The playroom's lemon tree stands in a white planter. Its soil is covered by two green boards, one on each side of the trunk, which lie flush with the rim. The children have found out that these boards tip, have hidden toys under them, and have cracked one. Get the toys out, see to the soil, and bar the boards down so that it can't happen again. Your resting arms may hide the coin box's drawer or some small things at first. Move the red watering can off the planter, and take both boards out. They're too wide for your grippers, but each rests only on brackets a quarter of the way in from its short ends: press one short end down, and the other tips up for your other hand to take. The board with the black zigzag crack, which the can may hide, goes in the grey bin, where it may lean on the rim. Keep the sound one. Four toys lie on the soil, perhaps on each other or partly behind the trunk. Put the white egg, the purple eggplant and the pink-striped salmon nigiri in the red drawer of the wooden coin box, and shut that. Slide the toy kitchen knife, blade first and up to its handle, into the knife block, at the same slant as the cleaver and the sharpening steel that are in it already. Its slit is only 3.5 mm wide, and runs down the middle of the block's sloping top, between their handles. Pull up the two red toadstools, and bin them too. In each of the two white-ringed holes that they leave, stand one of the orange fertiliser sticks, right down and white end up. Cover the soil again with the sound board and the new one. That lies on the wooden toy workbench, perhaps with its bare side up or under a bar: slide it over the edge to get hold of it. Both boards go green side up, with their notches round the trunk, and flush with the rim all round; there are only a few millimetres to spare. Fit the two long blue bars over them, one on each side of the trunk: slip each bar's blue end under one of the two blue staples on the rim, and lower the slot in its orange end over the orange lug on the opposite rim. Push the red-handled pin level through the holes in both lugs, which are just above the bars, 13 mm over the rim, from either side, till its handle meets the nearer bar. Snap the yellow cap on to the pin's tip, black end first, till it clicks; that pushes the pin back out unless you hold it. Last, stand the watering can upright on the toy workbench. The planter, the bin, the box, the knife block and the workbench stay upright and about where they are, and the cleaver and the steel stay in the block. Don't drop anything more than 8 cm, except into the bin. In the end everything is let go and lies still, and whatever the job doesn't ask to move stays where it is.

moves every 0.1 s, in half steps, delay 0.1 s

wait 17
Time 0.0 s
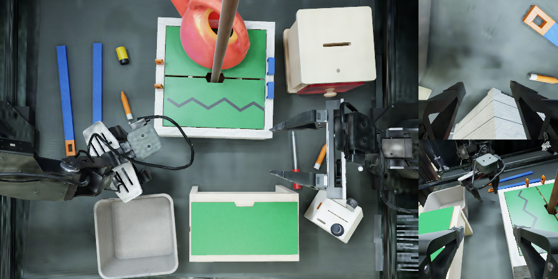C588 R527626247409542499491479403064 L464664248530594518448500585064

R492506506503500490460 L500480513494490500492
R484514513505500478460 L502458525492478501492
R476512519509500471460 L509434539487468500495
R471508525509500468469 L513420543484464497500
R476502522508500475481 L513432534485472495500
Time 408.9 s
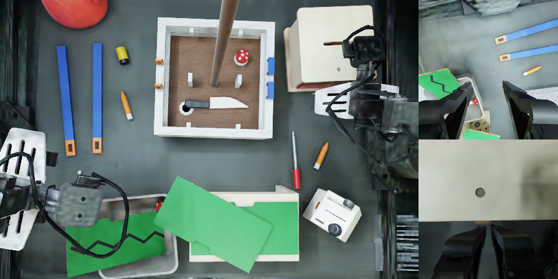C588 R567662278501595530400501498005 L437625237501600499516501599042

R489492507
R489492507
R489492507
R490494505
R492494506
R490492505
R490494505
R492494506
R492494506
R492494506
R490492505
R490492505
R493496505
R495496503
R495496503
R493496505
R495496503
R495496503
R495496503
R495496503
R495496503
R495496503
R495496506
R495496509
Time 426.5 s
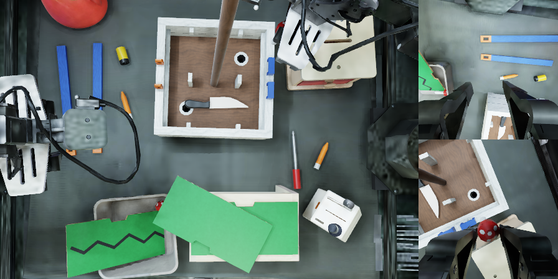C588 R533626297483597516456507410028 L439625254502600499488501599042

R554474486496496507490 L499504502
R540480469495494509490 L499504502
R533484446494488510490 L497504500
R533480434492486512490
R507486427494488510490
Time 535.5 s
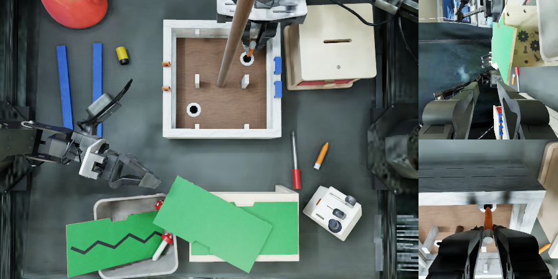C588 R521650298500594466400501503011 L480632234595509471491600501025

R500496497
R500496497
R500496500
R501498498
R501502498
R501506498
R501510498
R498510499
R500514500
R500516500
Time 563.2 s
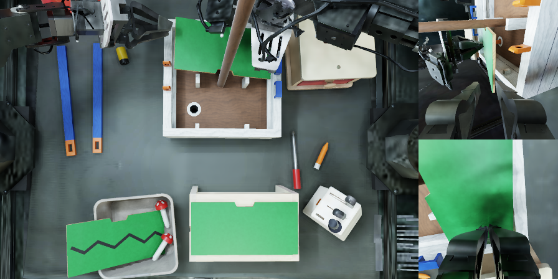C588 R528650299500600501480501402000 L483637304591538519462592501021

R501484498 L479496503
R500480500 L479496503
R500474500 L480496504
R500462500 L485498505
R500452500 L488500505
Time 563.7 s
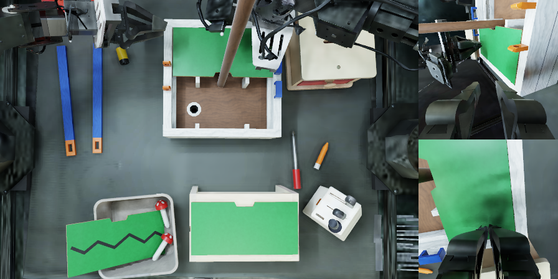C588 R528648298502600500480500402000 L481636303591537519462592501021

R497448500 L489502504
R498454499 L490500502
R498458499 L492500503
R500462500 L492500503
R498466499 L492502503
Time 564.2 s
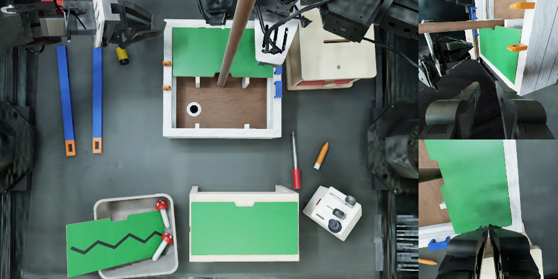C588 R528641298502600500480500402000 L481636303591538519462592501021

R497470500 L492502503
R498472499 L492500503
R500474500 L492500503
R500474500 L492502503
R497474500 L492500503
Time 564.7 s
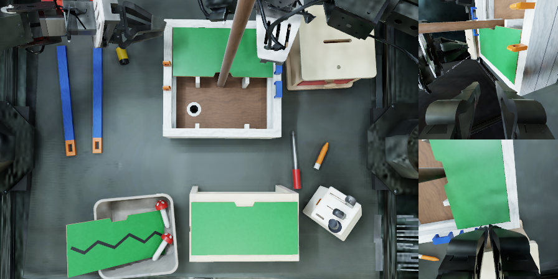C588 R528638298502600500480500402000 L481636303591538519462592501021

R497474500 L492500503
R500474500 L492500503
R500478500 L492502503
R500482500 L492500503
R500486500 L492500503
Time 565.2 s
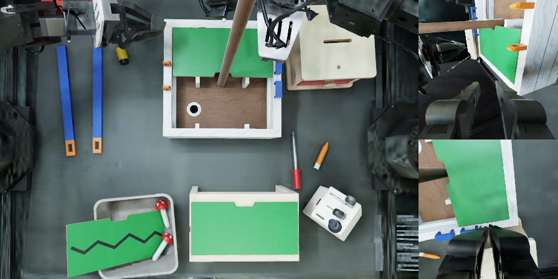C588 R528636298502600500480501402000 L480636303591538519461592501021

R498486499 L492500503
R497486500 L492500503
R497486500 L493500505
R500486500 L495500503
R500486500 L495502503
R498486499 L495500503
R498486499 L495500503
R498486499 L495500503
R498486499 L493502505
R498486499 L493500505
R500486500 L495502503
R500486500
R500490500
R500492500
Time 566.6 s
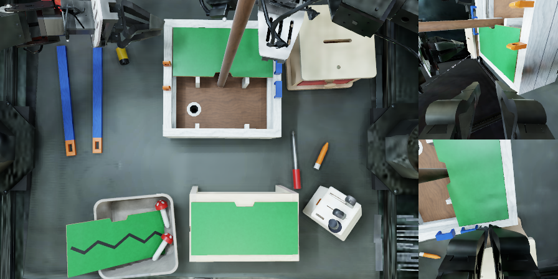C588 R528635298501600500480501402000 L480636304591537520462592501021

R500492500
R498494499 L496500502
R500494500
R500494500
R500494500
R500494500
R499494502
R500496500
R499496502
R499496502
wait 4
R502496501499512502540
R506494502496524499540
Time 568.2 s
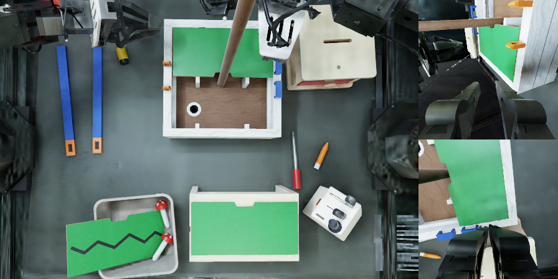C588 R528634298501600500479501402005 L479636304590538520462592501021

R507496504493534499540
R511498509491540498533
R511502512491544498520
R512506510490544497508
R512508510490544497500
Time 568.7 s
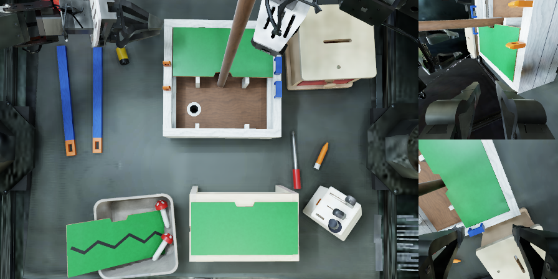C588 R529632299500600496453496412063 L479636304590538520462592501021

R512510510488544495500
R511512512488544495500
R512512510488544495500
R512510510490544494500
R512510510490544494500
